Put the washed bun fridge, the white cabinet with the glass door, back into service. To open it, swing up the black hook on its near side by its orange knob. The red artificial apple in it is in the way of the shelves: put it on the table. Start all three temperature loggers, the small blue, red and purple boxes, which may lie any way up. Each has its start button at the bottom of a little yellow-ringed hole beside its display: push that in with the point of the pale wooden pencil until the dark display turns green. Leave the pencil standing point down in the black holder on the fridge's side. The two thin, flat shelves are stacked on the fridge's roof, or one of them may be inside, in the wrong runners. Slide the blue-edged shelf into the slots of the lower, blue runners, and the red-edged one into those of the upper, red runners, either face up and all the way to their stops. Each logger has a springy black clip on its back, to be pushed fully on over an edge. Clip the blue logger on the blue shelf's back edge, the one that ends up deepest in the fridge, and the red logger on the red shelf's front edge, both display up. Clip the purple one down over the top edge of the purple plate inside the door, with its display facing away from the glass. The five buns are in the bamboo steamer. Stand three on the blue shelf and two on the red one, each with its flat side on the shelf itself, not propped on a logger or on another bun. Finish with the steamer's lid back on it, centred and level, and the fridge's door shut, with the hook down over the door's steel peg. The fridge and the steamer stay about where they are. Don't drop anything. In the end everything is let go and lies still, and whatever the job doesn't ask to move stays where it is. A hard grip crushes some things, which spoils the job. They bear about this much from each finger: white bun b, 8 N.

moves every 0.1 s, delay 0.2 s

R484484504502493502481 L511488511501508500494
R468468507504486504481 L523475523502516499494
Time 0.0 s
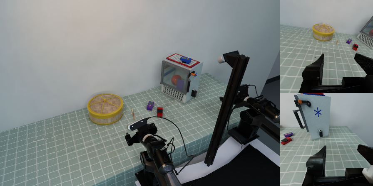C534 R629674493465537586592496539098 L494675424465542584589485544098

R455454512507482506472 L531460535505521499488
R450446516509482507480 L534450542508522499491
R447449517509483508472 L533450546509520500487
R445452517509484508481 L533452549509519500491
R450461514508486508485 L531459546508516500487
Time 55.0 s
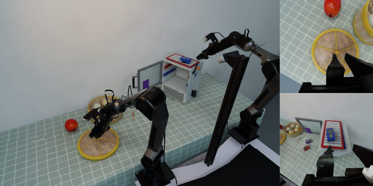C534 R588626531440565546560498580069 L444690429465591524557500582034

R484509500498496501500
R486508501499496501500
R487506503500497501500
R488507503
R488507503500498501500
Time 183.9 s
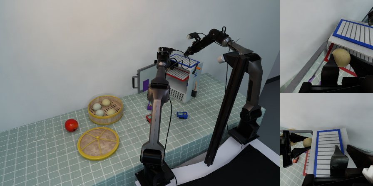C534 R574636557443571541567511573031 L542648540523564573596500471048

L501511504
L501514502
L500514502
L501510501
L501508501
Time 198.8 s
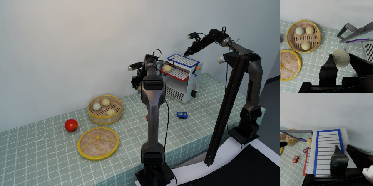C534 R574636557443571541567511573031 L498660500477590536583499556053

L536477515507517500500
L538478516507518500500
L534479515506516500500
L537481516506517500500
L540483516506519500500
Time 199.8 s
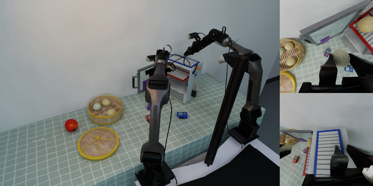C534 R574636557443571541567511573031 L525652510496587550599496513053

L543483514508518500500
L539484513508516500500
L541484512508517499500
L544484512508517499500
L540484511508516499500
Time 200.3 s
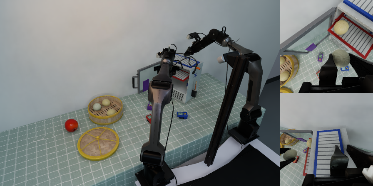C534 R574636557443571541567511573031 L539649514507584554600497491053

L544475505509518500500
L548466499510520500500
L538473500509515499500
L526485501505509499500
L514497504503504499500
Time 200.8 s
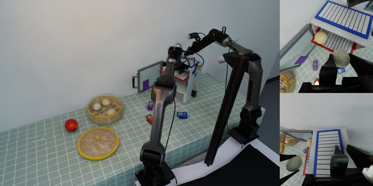C534 R574636557443571541567511573031 L555643517521578558594500467053

L509499505502502499500
L509499505503502499500
L510497506503502498500
L511496506504503498500
L510494505504502498500
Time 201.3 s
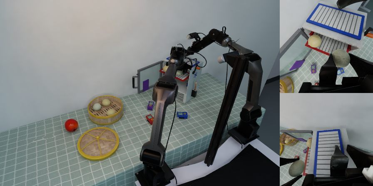C534 R574636557443571541567511573031 L558646518522579557593500464053

L508491503504502498500
L507490502504501498500
L507490502503501498500
L507490502503501498500
L506490501503501498500
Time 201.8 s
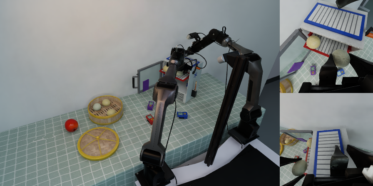C534 R574636557443571541567511573031 L558647519522579557593500463053

L505492500503501498500
L504493500
L502494500
L500496499
L499497499
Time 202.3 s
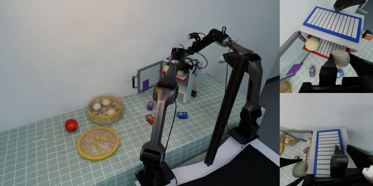C534 R574636557443571541567511573031 L560645520524577559593500463053

hold
hold
hold
hold
hold
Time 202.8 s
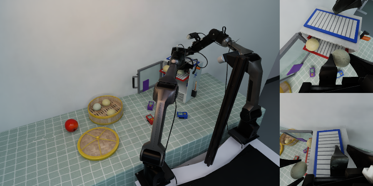C534 R574636557443571541567511573031 L560645520524577559593500462053

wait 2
L501507504
L502512507
L502513507
L502516507
L502517507498500501500
L502517507
L502516506
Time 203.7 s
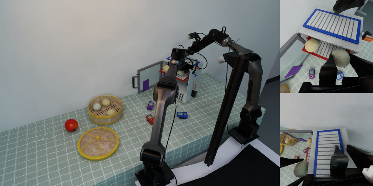C534 R574636557443571541567511573031 L561647521525576560593500462053

L501510505
L501509504
L500511504
L500512503
L500510502
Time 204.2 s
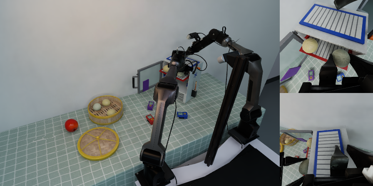C534 R574636557443571541567511573031 L561650523525576560593500462053

L500509502
L500506502
L500506502
L500506501
L499506501
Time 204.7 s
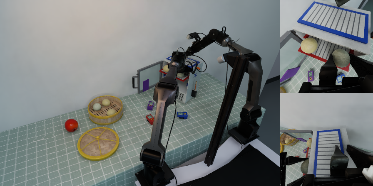C534 R574636557443571541567511573031 L562652523525576560593500462053

L500505501499500501510
L500505501499500501510
L499503501499499501506
hold
hold
hold
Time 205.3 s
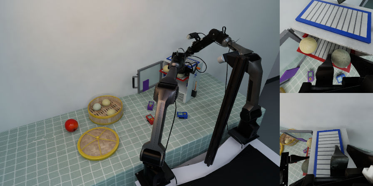C534 R574636557443571541567511573031 L562653523524577559593500462062

L499501498
L500502498
hold
hold
hold
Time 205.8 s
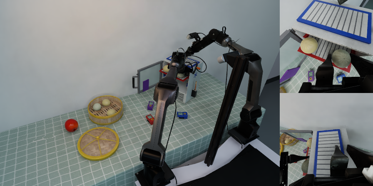C534 R574636557443571541567511573031 L561653523524577559593500463062

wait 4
L496491492
L492481485
L497470478502502496500
L504462475504503493500
L519462478507505486500
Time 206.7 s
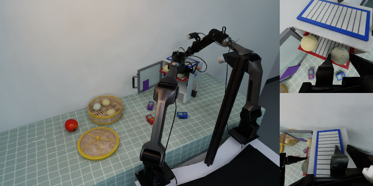C534 R574636557443571541567511573031 L560650520524578558593500463062

L531463483510507481500
L537466485512506477500
L538467485512505475500
L532470485511501474500
L527472485511498474500
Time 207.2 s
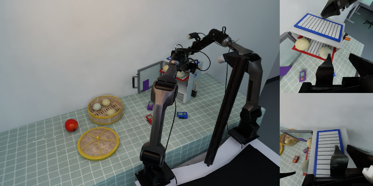C534 R574636557443571541567511573031 L571638511544564563588482456062

L519480487509493475508
L513487488507490475508
L502501490503485478500
L493513491500481481500
L488523491499480485500
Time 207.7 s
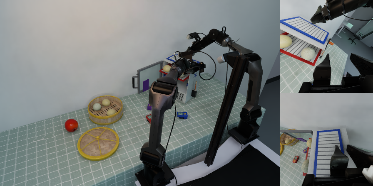C534 R574636557443571541567511573031 L579635504556542571582457461069

L486528490498480487500
L486524491499483490500
L485524490499485492500
L484525488499486494500
L483529486499485494500
